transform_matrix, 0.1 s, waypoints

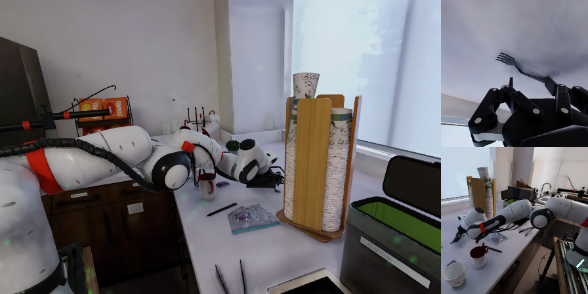R 919 142 16, 61 16 -78, -44 89 -16, 68. Camera 130 -562 511, 55 79 -27, 81 -58 -5
matrix: -0.661 -0.438 0.609 0.919 -0.436 0.885 0.164 0.142 -0.610 -0.157 -0.776 0.016; gripper: 0.068

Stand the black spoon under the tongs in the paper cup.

matrix: -0.668 -0.441 0.600 0.916 -0.435 0.885 0.166 0.140 -0.604 -0.150 -0.783 -0.005
